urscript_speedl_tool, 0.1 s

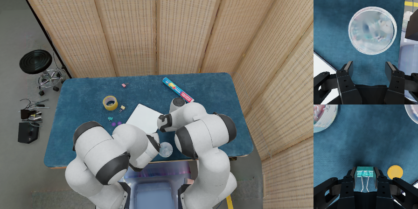R 131 1223 537, 0 100 0, -94 0 -33, 29. L -8 1208 365, 31 95 5, 18 -1 -98, 55. Camera 1252, 1 87 50, 100 -1 0

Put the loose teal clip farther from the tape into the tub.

speedl(in_tool([-0.006, -0.001, -0.003, 0.00, 0.00, 0.00]), a=5) # right
rq_move(254) # right
speedl(in_tool([0.000, 0.000, 0.000, 0.00, 0.00, 0.00]), a=5) # left
rq_move(89) # left
